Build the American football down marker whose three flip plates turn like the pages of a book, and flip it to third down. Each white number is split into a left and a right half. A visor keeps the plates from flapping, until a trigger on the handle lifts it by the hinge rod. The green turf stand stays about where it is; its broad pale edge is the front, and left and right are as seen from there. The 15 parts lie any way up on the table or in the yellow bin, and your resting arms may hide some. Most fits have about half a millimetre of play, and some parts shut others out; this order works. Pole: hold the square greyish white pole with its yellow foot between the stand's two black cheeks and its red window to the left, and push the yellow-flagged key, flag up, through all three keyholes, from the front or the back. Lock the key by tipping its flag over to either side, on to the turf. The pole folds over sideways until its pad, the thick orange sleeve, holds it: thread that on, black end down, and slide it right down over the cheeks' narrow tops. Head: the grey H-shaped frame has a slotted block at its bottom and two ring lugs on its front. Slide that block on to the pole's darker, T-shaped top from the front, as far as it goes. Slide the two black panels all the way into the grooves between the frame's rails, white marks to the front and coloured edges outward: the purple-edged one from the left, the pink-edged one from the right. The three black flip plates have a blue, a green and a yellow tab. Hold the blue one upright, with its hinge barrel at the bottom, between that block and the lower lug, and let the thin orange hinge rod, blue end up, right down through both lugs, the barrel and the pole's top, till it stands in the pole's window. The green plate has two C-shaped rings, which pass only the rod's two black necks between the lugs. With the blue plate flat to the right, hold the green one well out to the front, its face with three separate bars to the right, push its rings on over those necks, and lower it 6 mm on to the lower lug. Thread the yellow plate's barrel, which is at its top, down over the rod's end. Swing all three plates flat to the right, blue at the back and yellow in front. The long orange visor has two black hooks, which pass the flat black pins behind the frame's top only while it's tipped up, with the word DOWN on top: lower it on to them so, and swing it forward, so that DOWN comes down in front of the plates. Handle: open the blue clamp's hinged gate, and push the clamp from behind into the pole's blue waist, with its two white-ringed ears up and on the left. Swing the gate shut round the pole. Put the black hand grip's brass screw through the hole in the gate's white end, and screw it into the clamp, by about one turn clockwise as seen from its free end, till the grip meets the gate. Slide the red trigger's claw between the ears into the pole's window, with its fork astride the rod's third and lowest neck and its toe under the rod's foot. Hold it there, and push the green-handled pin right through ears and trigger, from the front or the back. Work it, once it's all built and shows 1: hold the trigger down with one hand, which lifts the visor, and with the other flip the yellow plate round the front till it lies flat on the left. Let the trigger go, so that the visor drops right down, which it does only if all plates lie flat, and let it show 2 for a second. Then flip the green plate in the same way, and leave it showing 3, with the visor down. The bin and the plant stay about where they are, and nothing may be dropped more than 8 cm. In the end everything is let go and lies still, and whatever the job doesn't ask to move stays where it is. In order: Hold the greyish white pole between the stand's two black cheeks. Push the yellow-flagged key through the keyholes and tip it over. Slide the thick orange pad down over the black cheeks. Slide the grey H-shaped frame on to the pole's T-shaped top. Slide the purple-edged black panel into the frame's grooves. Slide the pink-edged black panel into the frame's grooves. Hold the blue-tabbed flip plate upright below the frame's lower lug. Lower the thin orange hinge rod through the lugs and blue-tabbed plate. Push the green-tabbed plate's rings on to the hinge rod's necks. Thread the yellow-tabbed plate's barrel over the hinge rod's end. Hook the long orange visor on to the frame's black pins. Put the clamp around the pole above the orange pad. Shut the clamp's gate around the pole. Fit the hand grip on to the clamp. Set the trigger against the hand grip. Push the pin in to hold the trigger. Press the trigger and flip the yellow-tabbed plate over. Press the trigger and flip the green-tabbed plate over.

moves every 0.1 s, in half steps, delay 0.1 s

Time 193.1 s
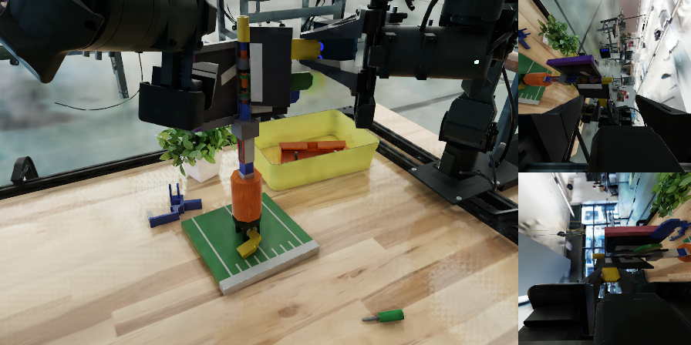C533 R513533365401500516500600496023 L491522348529527592515404524076

R500510500
R500512500
R500510500
R500510500
R500510500
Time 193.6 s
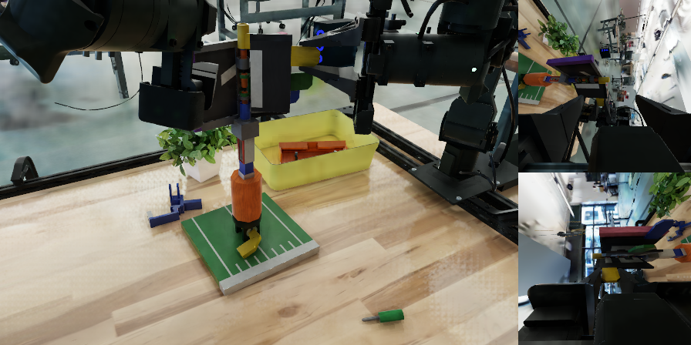C533 R513535365401500516499600496023 L491522348529527592515404524076

R500510500
R499510498
R499508498
R500510500
R500510500
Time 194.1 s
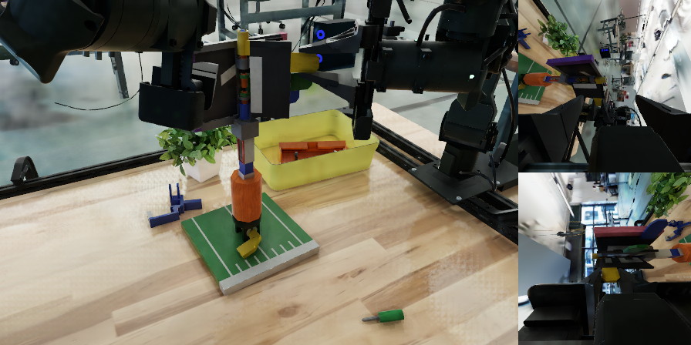C533 R513537365401500516499600496023 L491522348529527592515404524076

R500510500
R500504500
hold
hold
hold
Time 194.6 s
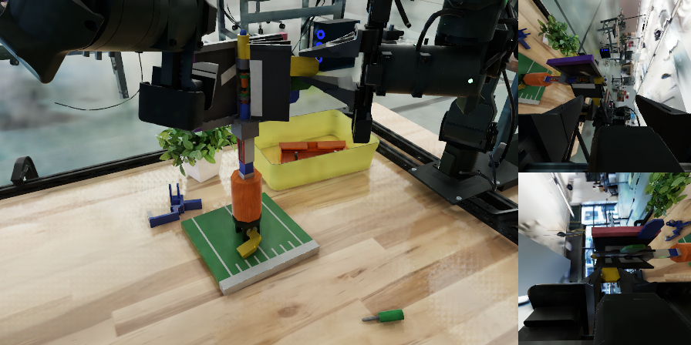C533 R513538365401500516499600495023 L491522348529527592515404524076

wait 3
R500498500
R502498499500500500524
R500500500498500501524
R499500498498500501520
hold
hold
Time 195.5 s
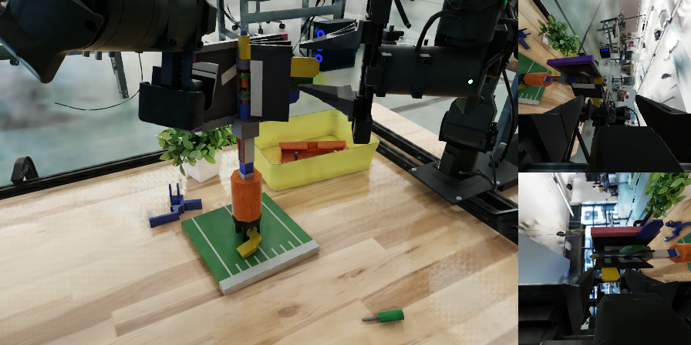C533 R513538365401500516500600496045 L491522348529527592515404524076

hold
hold
R520500498
R542502494
R550504494
R548502494
